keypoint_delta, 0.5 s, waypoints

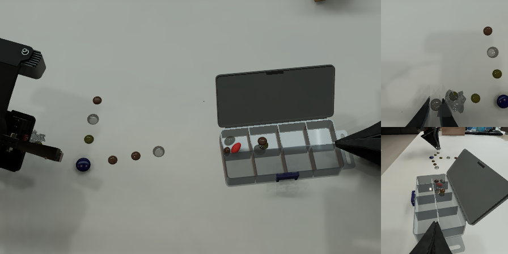R 180 665 351, -97 23 7, 8 1 100, 0. L -198 673 360, 15 90 40, 94 -1 -33, 12. Camera 695, 0 87 49, 100 0 0

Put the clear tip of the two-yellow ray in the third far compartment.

R501506498504512496503513496 L630451504504498502516497504
